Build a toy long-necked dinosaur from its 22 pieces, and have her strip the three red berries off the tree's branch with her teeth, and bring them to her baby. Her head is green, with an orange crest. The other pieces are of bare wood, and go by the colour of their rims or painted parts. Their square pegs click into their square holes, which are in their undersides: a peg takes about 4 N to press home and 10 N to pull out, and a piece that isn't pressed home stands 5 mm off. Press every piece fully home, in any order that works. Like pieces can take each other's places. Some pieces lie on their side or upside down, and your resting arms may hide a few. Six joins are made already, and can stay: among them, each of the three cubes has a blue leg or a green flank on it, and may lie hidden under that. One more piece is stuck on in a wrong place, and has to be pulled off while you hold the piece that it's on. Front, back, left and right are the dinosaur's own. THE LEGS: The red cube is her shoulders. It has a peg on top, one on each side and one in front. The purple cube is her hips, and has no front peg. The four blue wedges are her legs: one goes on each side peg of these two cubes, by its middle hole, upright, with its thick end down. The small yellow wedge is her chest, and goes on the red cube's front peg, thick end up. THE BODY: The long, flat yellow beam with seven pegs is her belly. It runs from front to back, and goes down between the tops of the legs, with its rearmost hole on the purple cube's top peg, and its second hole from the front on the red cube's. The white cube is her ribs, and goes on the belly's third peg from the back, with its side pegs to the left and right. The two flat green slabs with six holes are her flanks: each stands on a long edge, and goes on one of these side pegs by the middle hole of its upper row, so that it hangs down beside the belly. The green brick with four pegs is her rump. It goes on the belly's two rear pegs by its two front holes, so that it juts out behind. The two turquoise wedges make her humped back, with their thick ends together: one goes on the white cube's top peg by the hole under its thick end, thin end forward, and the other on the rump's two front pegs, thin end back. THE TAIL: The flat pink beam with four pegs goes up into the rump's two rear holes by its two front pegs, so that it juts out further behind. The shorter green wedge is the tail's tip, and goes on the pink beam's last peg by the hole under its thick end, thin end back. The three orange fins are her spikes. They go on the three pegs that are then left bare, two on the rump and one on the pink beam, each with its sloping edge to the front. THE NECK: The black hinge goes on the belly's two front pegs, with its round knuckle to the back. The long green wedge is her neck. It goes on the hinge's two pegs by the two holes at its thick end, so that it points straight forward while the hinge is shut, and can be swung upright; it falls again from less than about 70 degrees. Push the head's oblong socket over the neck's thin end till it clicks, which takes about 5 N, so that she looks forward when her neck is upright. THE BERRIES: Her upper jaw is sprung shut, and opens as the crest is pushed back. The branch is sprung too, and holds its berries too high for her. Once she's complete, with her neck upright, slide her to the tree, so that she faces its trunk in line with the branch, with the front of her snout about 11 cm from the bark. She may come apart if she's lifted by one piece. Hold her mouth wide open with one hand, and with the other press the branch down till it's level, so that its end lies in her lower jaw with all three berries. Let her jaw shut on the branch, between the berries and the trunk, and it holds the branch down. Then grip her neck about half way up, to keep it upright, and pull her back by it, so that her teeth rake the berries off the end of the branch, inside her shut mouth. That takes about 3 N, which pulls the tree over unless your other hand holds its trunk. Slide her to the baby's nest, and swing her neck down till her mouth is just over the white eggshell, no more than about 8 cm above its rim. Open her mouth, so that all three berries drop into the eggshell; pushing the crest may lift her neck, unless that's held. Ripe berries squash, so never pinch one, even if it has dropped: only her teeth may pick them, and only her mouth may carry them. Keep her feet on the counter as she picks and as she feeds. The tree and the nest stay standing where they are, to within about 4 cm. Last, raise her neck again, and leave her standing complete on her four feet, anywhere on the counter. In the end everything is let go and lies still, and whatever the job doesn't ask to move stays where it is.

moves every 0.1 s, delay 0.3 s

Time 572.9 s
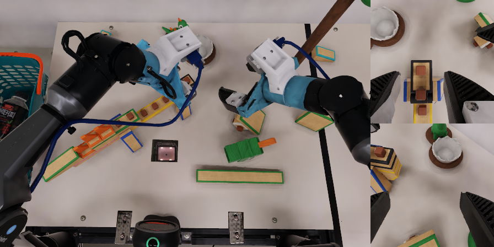C573 R529639319448571547568501573083 L499643318536589529557503418050

L500502502
L501502502
L501502502
L501502502
L501503502
L501503502
L501502502
L501502502
R508495495500506500506 L505489502501495497491
R517490490500512500506 L509476502501490495491
R527489484500519499500 L514465500501485492495
R533492482500523499500 L517458497501482489500
R535495480499525499500 L517463492500482488500
R535498479499525499500 L516469490499482487500
